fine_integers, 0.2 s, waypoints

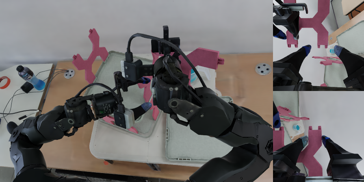R 363 -103 508, 84 23 -49, 52 -6 86, 41. L 291 -57 415, 45 -83 -32, -51 6 -86, 71. Camera -3 -203 993, 44 27 -86, 14 -96 -23
36348,-10286,50756,15863,17075,11559,4082,29096,-5668,41549,-11369,22561,-18074,7121

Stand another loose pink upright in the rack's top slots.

36364,-10270,50755,15899,17059,11540,0,29332,-7298,41080,-11256,22627,-18167,7176
